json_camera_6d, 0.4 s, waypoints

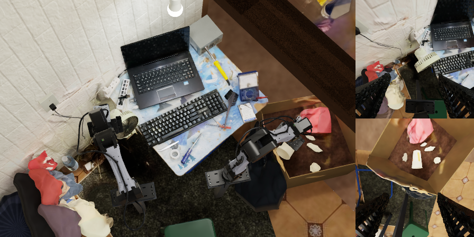R 541 95 2180, 18 15 97, 73 64 -24, 93. L -306 21 1897, -12 -22 97, 98 -19 8, 93. Camera 2518, 0 -31 -95
{"right": {"position": [0.541, 0.095, 2.180], "rotation": [0.658, -0.753, -0.008, 0.730, 0.641, -0.237], "gripper": 0.093}, "left": {"position": [-0.306, 0.021, 1.897], "rotation": [-0.164, -0.957, -0.239, 0.979, -0.188, 0.081], "gripper": 0.093}}

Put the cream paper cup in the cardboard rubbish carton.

{"right": {"position": [0.535, 0.099, 2.175], "rotation": [0.663, -0.748, 0.008, 0.729, 0.644, -0.231], "gripper": 0.094}, "left": {"position": [-0.305, 0.021, 1.897], "rotation": [-0.161, -0.958, -0.236, 0.980, -0.183, 0.075], "gripper": 0.094}}
